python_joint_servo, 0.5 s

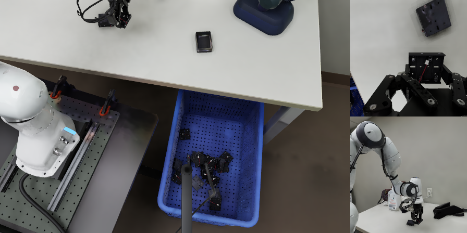R joints -5 8 -4 -141 0 150 84, 476 -69 70, 0 1 -100, 100 -5 0, 63. Camera -152 -481 831, 37 12 -92, 30 -95 0
arm.servo_j([-0.081, 0.147, -0.067, -2.467, -0.002, 2.620, 1.462])
arm.gripper.move(0.063)

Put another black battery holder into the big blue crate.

arm.servo_j([-0.073, 0.140, -0.076, -2.466, -0.016, 2.609, 1.477])
arm.gripper.move(0.023)
